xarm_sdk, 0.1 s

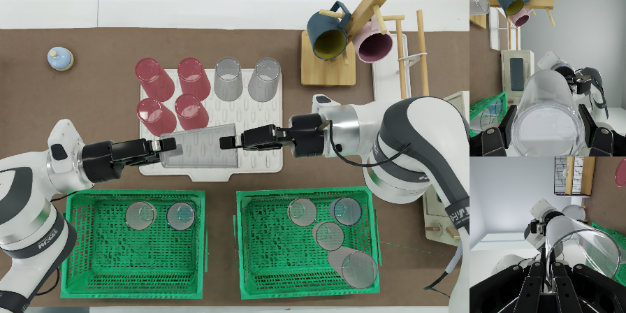R 535 -12 340, -8 99 -7, 0 -7 -100, 6. L 534 84 302, 20 -98 1, 0 1 100, 69. Camera 453 -16 879, 11 -2 -99, -1 -100 2
right.set_servo_cartesian([534.8, -11.8, 339.5, -94.1, 0.2, 4.8])
right.set_gripper_position(59)
left.set_servo_cartesian([533.7, 83.9, 302.2, 89.6, 0.1, 11.2])
left.set_gripper_position(672)

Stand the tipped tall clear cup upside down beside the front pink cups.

right.set_servo_cartesian([532.9, -12.5, 339.1, -94.4, 0.1, 4.9])
right.set_gripper_position(3)
left.set_servo_cartesian([533.8, 83.6, 302.5, 89.6, 0.2, 11.3])
left.set_gripper_position(280)
